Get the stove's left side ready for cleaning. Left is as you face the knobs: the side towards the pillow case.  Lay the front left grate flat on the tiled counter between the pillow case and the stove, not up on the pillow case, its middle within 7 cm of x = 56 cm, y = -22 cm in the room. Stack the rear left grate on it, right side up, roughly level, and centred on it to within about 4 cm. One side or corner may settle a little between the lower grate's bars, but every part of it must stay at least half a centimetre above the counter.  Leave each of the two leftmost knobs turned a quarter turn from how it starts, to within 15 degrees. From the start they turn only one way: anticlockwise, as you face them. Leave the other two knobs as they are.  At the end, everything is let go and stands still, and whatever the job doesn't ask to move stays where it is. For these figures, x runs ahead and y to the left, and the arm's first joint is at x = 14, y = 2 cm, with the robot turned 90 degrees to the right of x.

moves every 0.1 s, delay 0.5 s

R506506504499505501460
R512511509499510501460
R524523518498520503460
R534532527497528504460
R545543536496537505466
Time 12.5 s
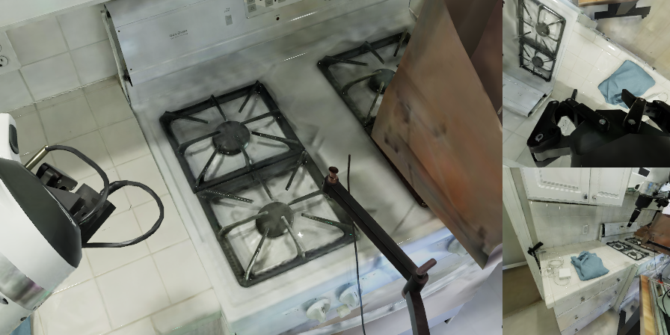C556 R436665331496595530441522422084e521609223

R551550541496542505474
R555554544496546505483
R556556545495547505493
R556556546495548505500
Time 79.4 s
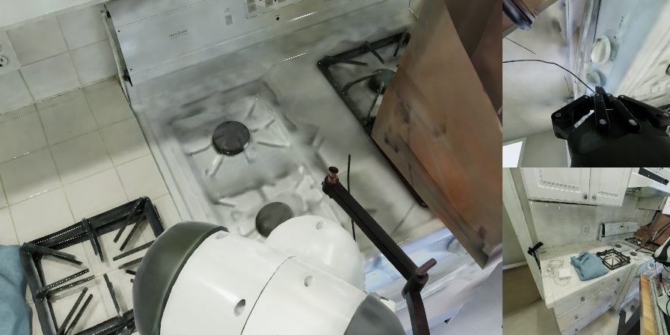C556 R548755346527586542450475583000e506610284

R513507508500499496500
R513507507500499496500
R513507506500499496500
R510506505500499496500
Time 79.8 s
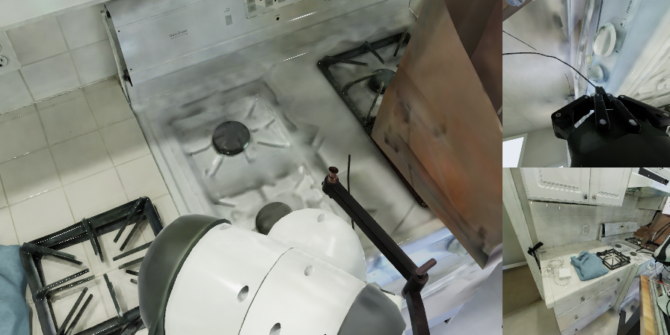C556 R552755348530586542450477583000e506611287

R507506504499499497500
R505506504
R504505503
R505505503
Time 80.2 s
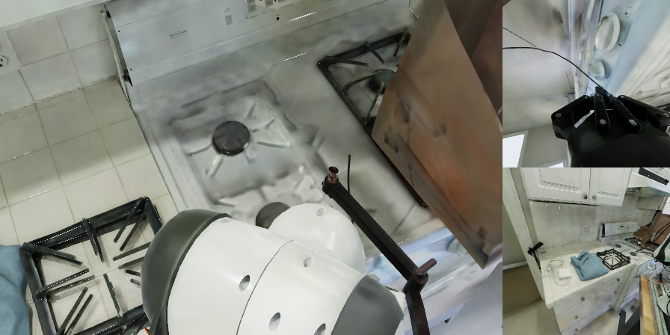C556 R555756350532585542449477583000e506612289

R504505502
R503504502
R502502501
hold
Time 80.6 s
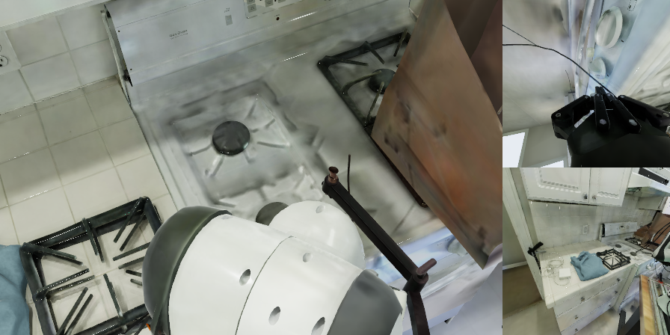C556 R556756350533585542449478583000e506613290

hold
hold
hold
hold
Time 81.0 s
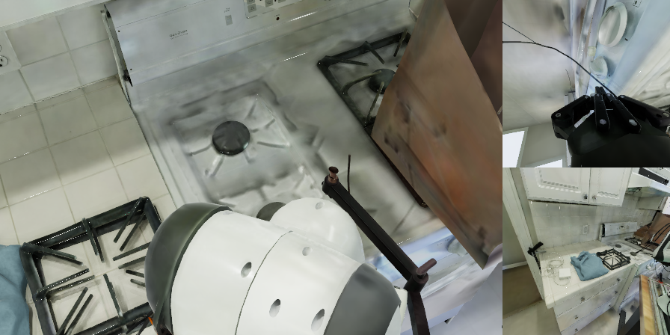C556 R557757351533585542448480583000e507614291

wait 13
R499500498
R499501498
R499501498
hold
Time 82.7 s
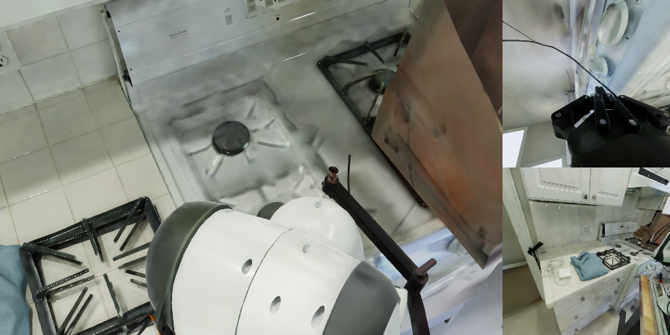C556 R557757351534584542448480583000e507614292

hold
hold
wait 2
R501505501
R503509502
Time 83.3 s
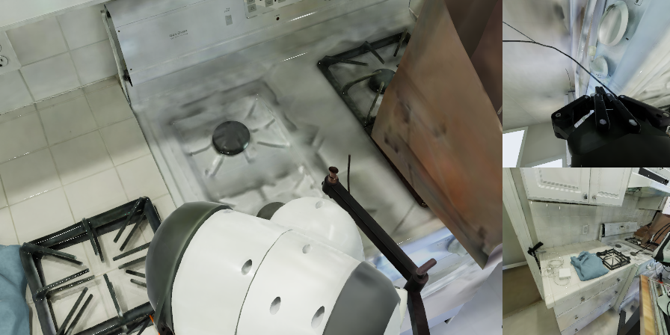C556 R557757351534584542448480583000e507614292

R505514503
R506519505
R506521506
R505522509
R502520509
R498517508
R494514507
R492511506
R490509505
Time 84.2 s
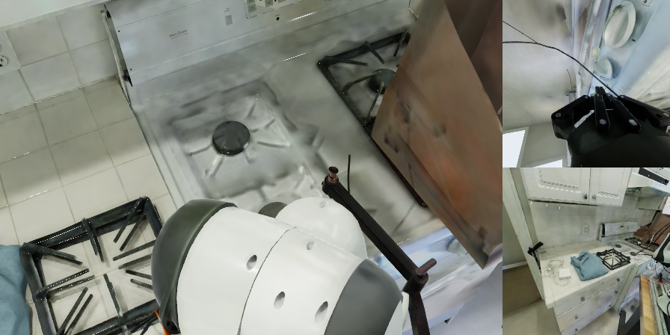C556 R558759349534585541448481583000e508616293

R488508503
R486508500
R485508498
R485509497
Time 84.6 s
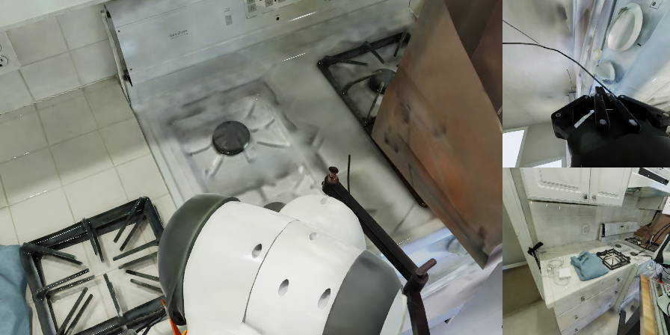C556 R558762349534585541447481583000e508618296

R487509497
R490509499
R491509499
R491510499
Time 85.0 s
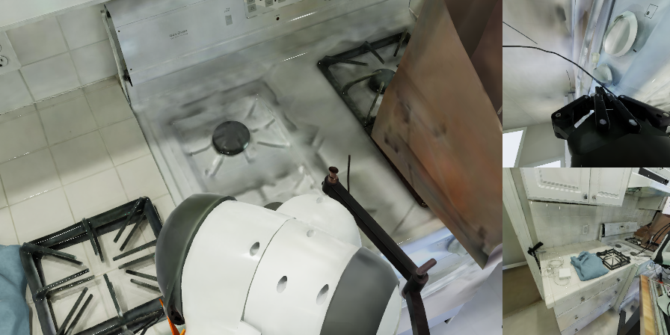C556 R556762349533585541447481582000e508618297

R492510500
R491511500
R491512500
R493512501
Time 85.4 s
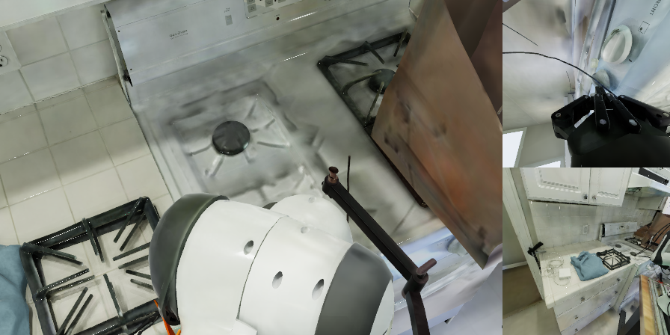C556 R553763348533585541447481582000e507618297

R494511501
R496509502
R496508503
R496507503
